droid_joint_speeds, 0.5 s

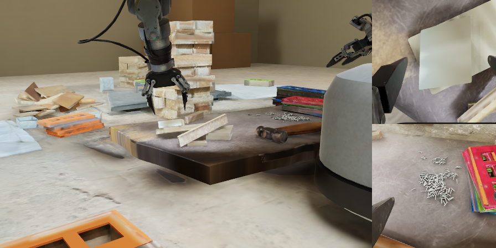R joints -115 72 27 123 11 -15 3, 292 -209 183, 79 12 -60, 16 -99 2, 101. L joints 7 -33 68 -80 -72 31 10, 458 275 74, 21 -29 -93, -57 -81 12, 81. Camera -371 772 260, 81 -54 -23, -55 -83 -1

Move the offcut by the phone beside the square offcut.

[0.00, 0.00, 0.00, 0.00, 0.00, 0.00, 0.00, 0.00, 0.05, -0.07, 0.02, 0.12, 0.03, -0.08, 0.05, 0.20]
